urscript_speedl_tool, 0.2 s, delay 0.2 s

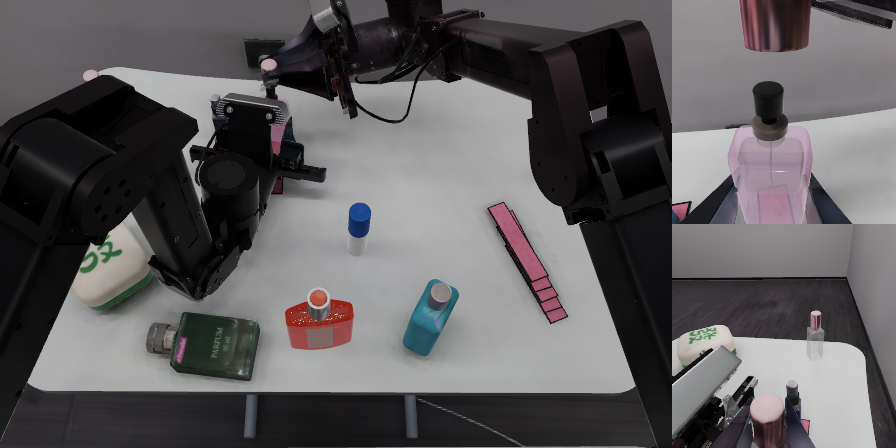R -71 555 485, -97 12 -19, -19 5 98, 18. L -77 653 482, 21 18 96, 98 0 -21, 39. Camera 691, 1 89 45, 100 -1 0

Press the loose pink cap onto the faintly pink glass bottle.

speedl(in_tool([-0.026, -0.002, 0.002, 0.00, 0.00, 0.00]), a=5) # right
rq_move(238) # right
speedl(in_tool([0.000, 0.000, 0.000, 0.00, 0.00, 0.00]), a=5) # left
rq_move(177) # left
